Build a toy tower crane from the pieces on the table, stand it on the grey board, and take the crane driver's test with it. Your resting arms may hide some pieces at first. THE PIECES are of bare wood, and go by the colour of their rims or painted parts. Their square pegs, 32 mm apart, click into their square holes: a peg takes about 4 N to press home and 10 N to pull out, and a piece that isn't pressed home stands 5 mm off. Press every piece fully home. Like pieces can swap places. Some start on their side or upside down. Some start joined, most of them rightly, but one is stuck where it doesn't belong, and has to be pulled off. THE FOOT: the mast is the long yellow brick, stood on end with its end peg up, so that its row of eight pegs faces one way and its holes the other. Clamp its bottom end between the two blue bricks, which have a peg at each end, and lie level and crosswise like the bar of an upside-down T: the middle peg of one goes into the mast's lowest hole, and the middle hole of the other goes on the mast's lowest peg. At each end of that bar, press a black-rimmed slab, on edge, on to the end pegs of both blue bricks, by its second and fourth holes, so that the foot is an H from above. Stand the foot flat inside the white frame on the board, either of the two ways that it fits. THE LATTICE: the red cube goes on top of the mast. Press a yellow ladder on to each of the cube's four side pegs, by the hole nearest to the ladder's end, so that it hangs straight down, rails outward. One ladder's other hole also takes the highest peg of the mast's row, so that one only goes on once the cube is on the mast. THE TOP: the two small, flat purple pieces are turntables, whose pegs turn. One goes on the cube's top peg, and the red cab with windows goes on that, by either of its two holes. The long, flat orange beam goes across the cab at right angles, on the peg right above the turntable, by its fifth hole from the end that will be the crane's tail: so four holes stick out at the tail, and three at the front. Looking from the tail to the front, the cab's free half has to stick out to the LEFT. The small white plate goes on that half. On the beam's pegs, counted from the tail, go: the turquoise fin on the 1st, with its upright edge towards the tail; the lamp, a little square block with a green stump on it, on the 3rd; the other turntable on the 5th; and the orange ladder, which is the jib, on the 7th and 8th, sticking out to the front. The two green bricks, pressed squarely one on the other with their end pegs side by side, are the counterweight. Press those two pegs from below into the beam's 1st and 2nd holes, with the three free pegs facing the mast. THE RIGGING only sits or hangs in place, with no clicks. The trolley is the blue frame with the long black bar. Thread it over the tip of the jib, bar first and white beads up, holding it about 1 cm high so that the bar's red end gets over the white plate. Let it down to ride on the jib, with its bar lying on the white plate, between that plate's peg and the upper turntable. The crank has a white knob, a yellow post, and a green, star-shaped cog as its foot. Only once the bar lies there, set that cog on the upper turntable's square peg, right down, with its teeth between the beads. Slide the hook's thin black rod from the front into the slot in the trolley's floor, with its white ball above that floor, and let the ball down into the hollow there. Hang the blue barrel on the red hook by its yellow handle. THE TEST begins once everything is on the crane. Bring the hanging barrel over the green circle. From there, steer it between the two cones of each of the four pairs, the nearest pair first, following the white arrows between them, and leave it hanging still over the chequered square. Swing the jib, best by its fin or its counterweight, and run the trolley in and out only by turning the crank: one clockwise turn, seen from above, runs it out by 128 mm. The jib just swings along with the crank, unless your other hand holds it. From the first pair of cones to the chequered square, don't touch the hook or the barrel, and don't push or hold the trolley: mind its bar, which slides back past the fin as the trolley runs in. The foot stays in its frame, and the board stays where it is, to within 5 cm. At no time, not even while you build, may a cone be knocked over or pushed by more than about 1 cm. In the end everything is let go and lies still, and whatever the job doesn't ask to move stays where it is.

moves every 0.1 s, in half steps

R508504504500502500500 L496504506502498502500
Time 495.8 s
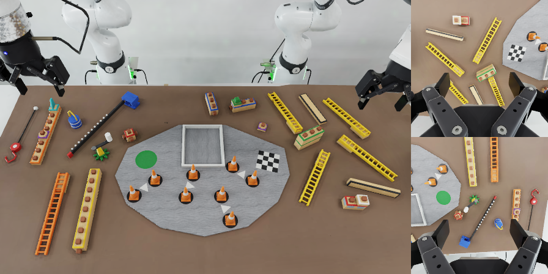C554 R406634373501600498400501504087e401582493 L608634370499600497400499503088e605585490

R516508509500504498500 L489510514504496502500
R543522526502512494500 L471528537508490508500
R568532541502520492500 L452544558513482515500
R604548562505530486484 L424562591521474521460
R627556581505536484484 L407572619525470525460
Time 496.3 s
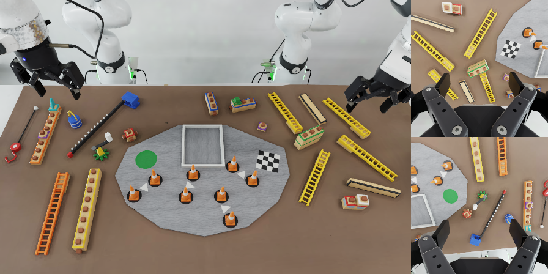C554 R417640377504600502401504515079e401581495 L602642375493600505400493494080e604584492

R640564595505540482485 L397578638529466525460
R644568602505542482500 L394582650533464525460
R642570606507544482500 L394584654533464523460
R640570605509546482500 L394586654535464523460
R638570603511546482500 L394586652535464521464
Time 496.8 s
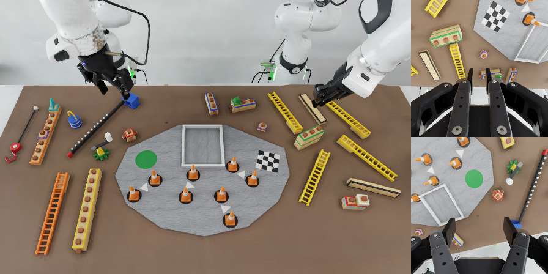C554 R445653394515599506410512541071e402580506 L583659399475594524406483470014e603582501

R636570599511546482500 L394586646535462519480
R636570597511544484500 L396586642535462517492
R634570595513544484500 L397586638535464517500
R636570595515544485500 L397586638537464515500
R634568595515544485500 L397586636538464513500
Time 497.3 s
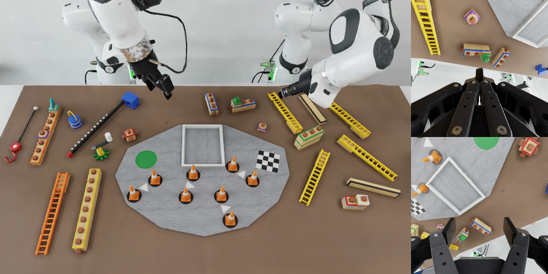C554 R473668411527596510426514566071e404580512 L564676424458581542417485447000e602581507

R635568593517544485500 L397586634540466512500
R635566591517544487500 L399586632540468512500
R635566589519544487500 L409586621538472509500
R639568585521544487500 L418588607534474507500
R641572581523542487500 L437582578526480503500
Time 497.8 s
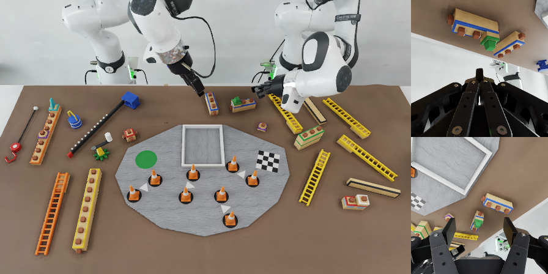C554 R500680430538592512448511585071e407580512 L547693446446565553427495431000e601581507

R643578578525540487500 L452578552520484503500
R639582571524536489500 L469558527512488500500
R634586563522534489500 L478540509506492500500
R610580546518526491500 L484522499502494502500
R591574534514520493500 L484510497
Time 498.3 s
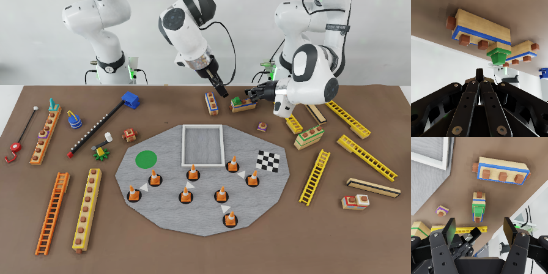C554 R522695444546588514467503594071e414582504 L544702452443561555431501428000e600581503

R563552516510512496500 L486504497
R546532504506508496500 L486502497
R534512495504506496500 L486502497
R526502493504504496500 L486502497
R522498497502504496500 L488502500
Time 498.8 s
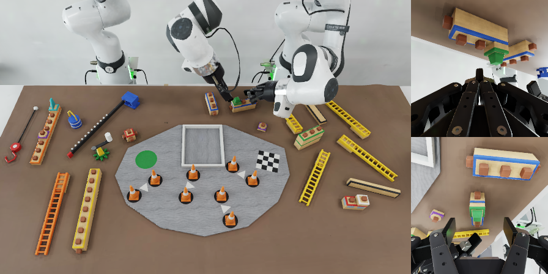C554 R527701445547587515470500595071e418583498 L543702451442561554432500427000e600581503

R520496497 L492504502
R518498497 L496502502
R518498497
R516500499
R514502501
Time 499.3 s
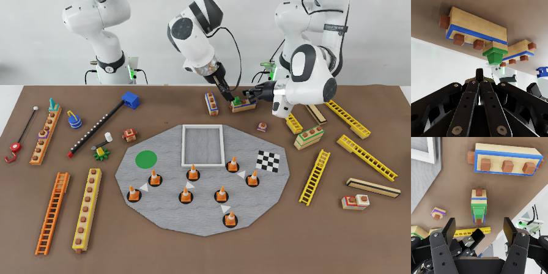C554 R529700445548587514471500596071e418583497 L542703451442561554432499427000e599581503

R508502500
R504502500
hold
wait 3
R502504500 L502504500
R506510502 L502506500
